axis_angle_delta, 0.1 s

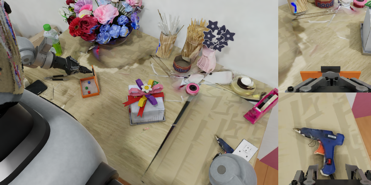R 347 -362 103, 48 -12 -87, -22 -98 1, 46. L 430 306 112, 57 -53 -63, -68 -73 0, 0. Camera -14 -225 848, 50 31 -81, 52 -85 0

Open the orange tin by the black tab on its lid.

right position: 0.0 0.0 0.0; rotation: -1.00 0.03 0.02 0.1; gripper: 4.7
left position: 0.3 -0.3 0.1; rotation: 0.62 0.78 0.07 0.7
